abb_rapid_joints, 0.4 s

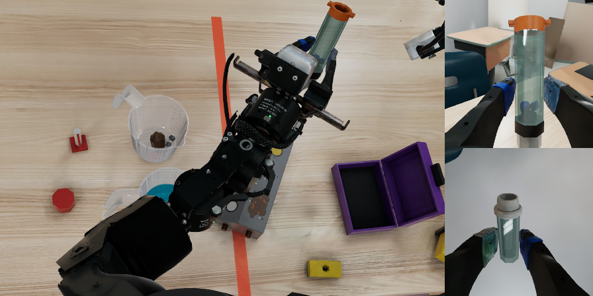R joints 66 55 -61 76 -67 -13 31, 455 -129 387, 67 70 -23, -48 65 59, 19. L joints -29 -16 59 80 -41 10 -14, 389 -75 273, 78 -62 10, -63 -77 13, 27. Camera 1 202 865, 37 -20 -91, -8 -98 18
T_ROB_R: MoveAbsJ [66.2,55.3,-61.1,75.9,-67.1,-13.5,31.0], vmax, fine, tool0;
T_ROB_R: g_MoveTo 19.1;
T_ROB_L: MoveAbsJ [-29.2,-16.3,59.2,80.1,-40.5,10.0,-14.2], vmax, fine, tool0;
T_ROB_L: g_MoveTo 26.9;

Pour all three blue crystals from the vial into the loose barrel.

T_ROB_R: MoveAbsJ [65.7,58.3,-60.3,80.1,-61.5,-3.4,31.0], vmax, fine, tool0;
T_ROB_R: g_MoveTo 0.0;
T_ROB_L: MoveAbsJ [-23.1,-26.4,59.7,80.8,-39.4,0.9,-26.6], vmax, fine, tool0;
T_ROB_L: g_MoveTo 0.0;
